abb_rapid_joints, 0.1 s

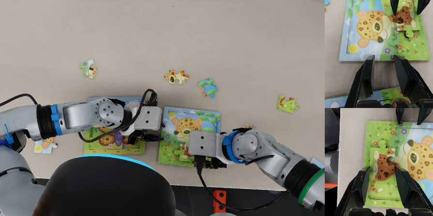R joints -58 -87 78 -30 39 14 39, 176 -110 18, -4 58 -82, 100 6 -1, 38. L joints -56 52 -68 -19 -46 30 -24, 216 -17 15, 1 -74 -67, -100 -2 1, 29. Camera 64 -44 672, 31 4 -95, 14 -99 0
T_ROB_R: MoveAbsJ [-57.5,-87.3,77.9,-30.3,39.0,13.6,39.2], vmax, fine, tool0;
T_ROB_R: g_MoveTo 38.4;
T_ROB_L: MoveAbsJ [-55.6,52.0,-68.5,-18.9,-46.2,30.1,-23.8], vmax, fine, tool0;
T_ROB_L: g_MoveTo 29.0;

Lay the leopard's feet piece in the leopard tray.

T_ROB_R: MoveAbsJ [-57.6,-87.1,78.1,-30.0,38.8,13.5,39.2], vmax, fine, tool0;
T_ROB_R: g_MoveTo 34.4;
T_ROB_L: MoveAbsJ [-55.2,52.2,-69.4,-18.6,-46.2,31.3,-23.8], vmax, fine, tool0;
T_ROB_L: g_MoveTo 30.1;
